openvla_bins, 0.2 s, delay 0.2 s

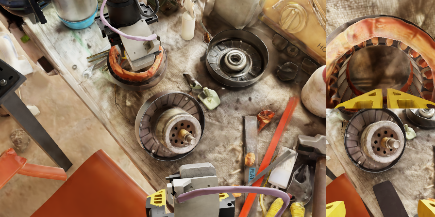R 34 126 539, -6 -48 88, 100 -9 2, 61. L -59 -112 745, 9 60 79, -90 40 -19, 4. Camera 693, -1 -43 -90

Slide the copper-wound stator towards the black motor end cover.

128 128 128 128 128 128 163 136 125 130 128 128 128 8
